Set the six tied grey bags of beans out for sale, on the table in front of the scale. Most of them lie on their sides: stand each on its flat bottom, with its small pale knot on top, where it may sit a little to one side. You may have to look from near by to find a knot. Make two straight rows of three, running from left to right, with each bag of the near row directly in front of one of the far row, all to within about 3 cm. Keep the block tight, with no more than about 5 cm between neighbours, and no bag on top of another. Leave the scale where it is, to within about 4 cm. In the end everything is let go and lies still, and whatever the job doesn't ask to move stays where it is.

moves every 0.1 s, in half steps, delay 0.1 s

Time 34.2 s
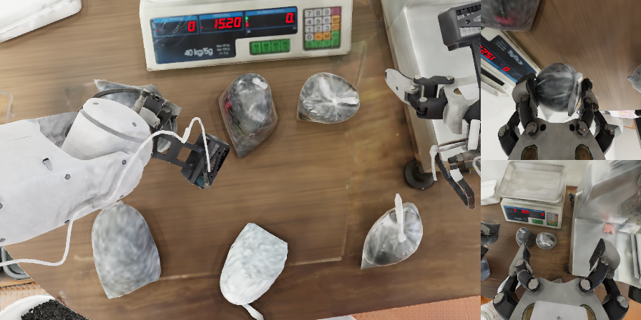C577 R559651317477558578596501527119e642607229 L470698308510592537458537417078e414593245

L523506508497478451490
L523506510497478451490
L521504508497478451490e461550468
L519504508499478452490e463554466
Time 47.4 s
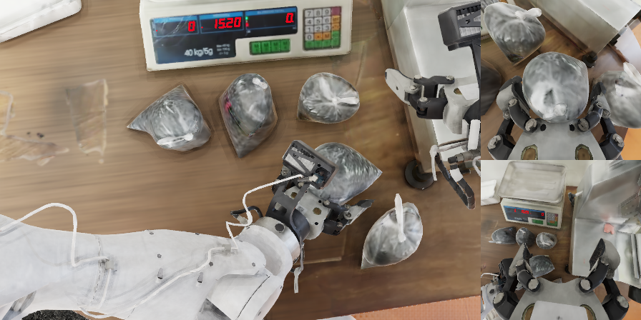C577 R559651317477558578596501527119e642607229 L541704292561544566578481441118e436630251

L489426453497514514500
L488422418492524521500
L505434392490536521492
L519450387490540521492e501418512
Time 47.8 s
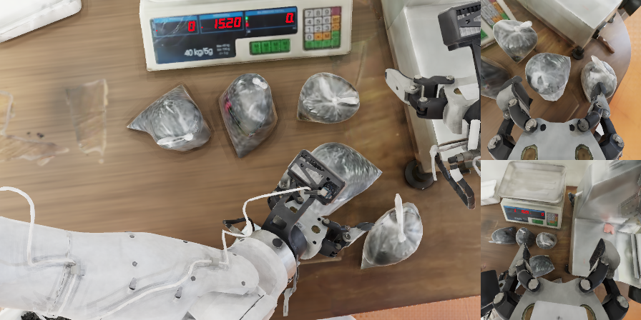C577 R559651317477558578596501527119e642607229 L539692281563553557572486432117e432617254

L546478402482532520492e535454515
L568496420476522518500
L568510458483512510500
L553518489492506503500
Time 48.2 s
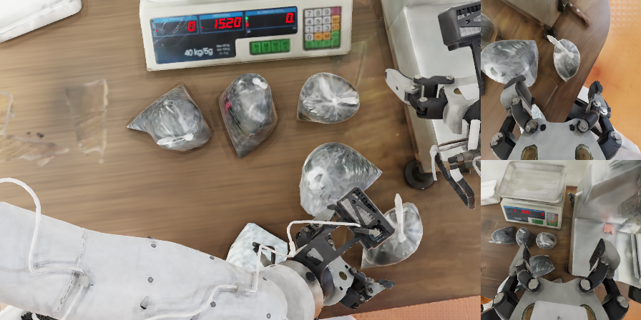C577 R559651317477558578596501527119e642607229 L549690262564569534559485421108e439608257

L526516503
L510506499
hold
hold
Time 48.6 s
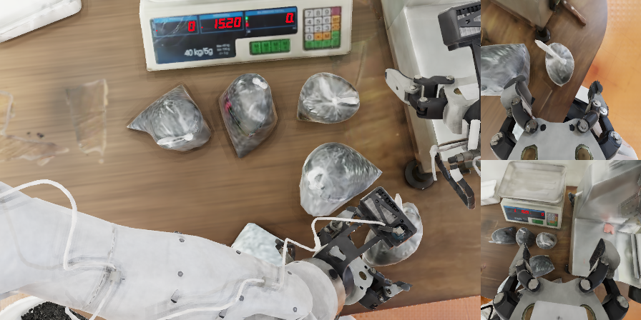C577 R559651317477558578596501527119e642607229 L552692262564569533559484421108e445610258

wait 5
L519522510
L536542520500502502500
L536544520
L532542521
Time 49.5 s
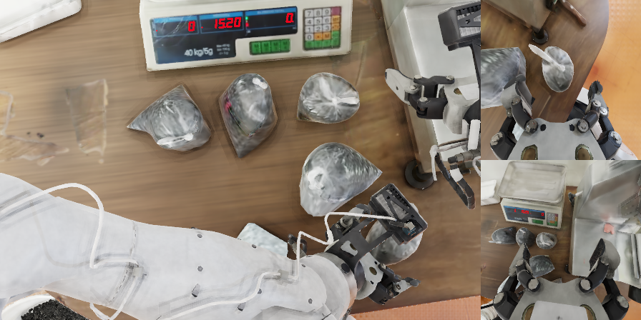C577 R559651317477558578596501527119e642607229 L558698265564570532558483420108e449613258

L534544519
L521530512
L515522508
L515520510
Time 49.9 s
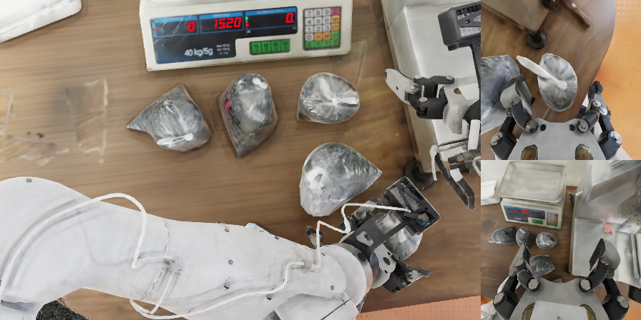C577 R559651317477558578596501527119e642607229 L563703268564570532558484421108e455617257

L510516505500502500460
L502508502500502500460e498510498
L498504500500500500460
L498500500500500500460
